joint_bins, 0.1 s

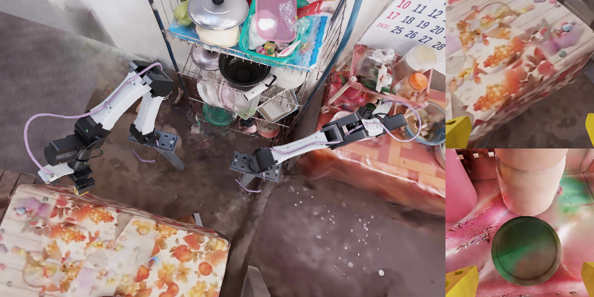R joints -58 162 124 -15 -37 -40, 420 -701 -260, 76 -8 -65, -9 -100 1, 78. L joints 150 54 45 -31 0 0, -259 381 12, -67 39 -64, 51 86 0, 93. Camera -212 -145 868, 23 7 -97, 27 -96 0

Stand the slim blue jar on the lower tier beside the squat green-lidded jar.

126 117 109 139 131 131 211 128 128 128 128 128 128 255
